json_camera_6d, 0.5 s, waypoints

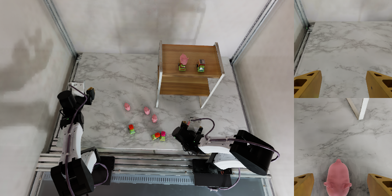R 257 156 994, 26 -43 87, 95 27 -16, 62. L -321 -48 894, 4 -64 76, 100 5 -1, 49. Camera 978, 2 -48 -88
{"right": {"position": [0.257, 0.156, 0.994], "rotation": [0.163, -0.865, -0.475, 0.951, 0.266, -0.159], "gripper": 0.062}, "left": {"position": [-0.321, -0.048, 0.894], "rotation": [0.032, -0.763, -0.645, 0.999, 0.053, -0.013], "gripper": 0.049}}

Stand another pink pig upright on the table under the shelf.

{"right": {"position": [0.254, 0.163, 1.017], "rotation": [0.184, -0.861, -0.475, 0.952, 0.275, -0.131], "gripper": 0.062}, "left": {"position": [-0.321, -0.048, 0.894], "rotation": [0.032, -0.764, -0.645, 0.998, 0.054, -0.015], "gripper": 0.050}}
